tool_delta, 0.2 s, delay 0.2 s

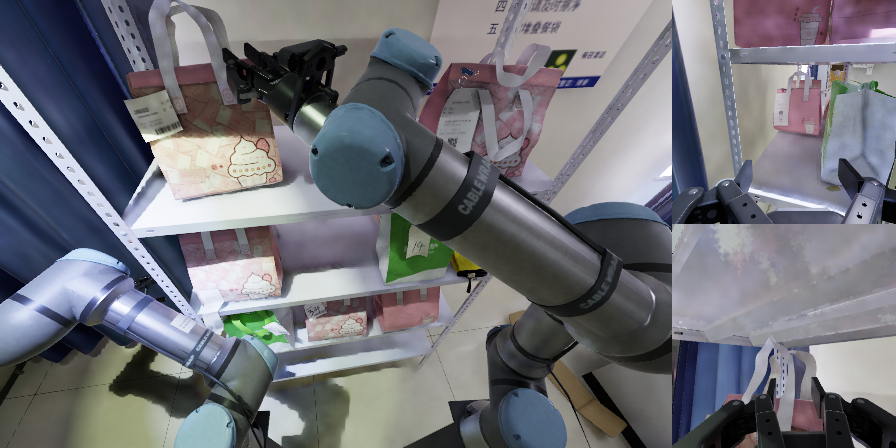R -160 126 512, -72 -33 61, 64 1 77, 40. L -631 891 520, 90 17 39, 40 -1 -92, 88. Camera 1140, 0 72 69, 100 -1 0

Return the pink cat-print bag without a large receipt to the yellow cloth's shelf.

R496501556505499501500
